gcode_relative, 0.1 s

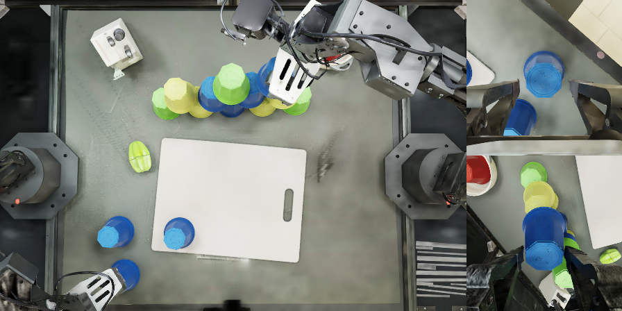R 184 -87 257, 9 19 -98, -91 42 0, 49. L -241 259 101, -17 -13 -98, -62 78 0, 54. Camera 2 1 850, 5 -1 -100, 0 -100 1

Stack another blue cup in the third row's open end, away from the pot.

T1 G91 G1 X-0.4 Y0.8 Z-4.1 A0.0 B0.0 C0.0 S35.9
T2 G91 G1 X-0.2 Y0.3 Z-5.9 A0.0 B0.0 C0.0 S54.4
